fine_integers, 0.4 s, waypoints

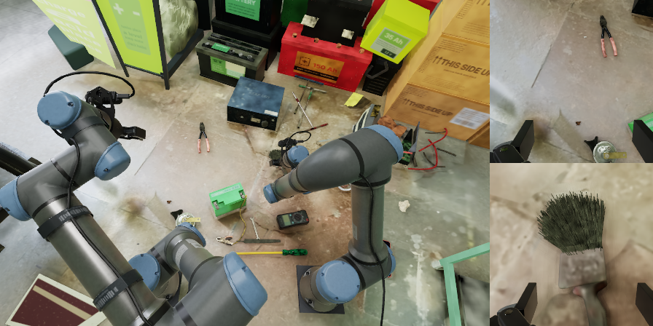R 576 -196 45, 42 6 -91, 15 -99 0, 87. L 368 369 504, 45 0 -89, 4 -100 2, 88. Camera -115 5 1166, 52 -1 -85, 3 -100 3
57630,-19600,4541,-30293,-2211,-6689,8741,36815,36931,50350,30473,609,7315,8758

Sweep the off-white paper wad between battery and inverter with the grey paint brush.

59831,-19060,1446,-30095,-2574,-6765,8021,36815,36931,50351,30473,609,7316,8759
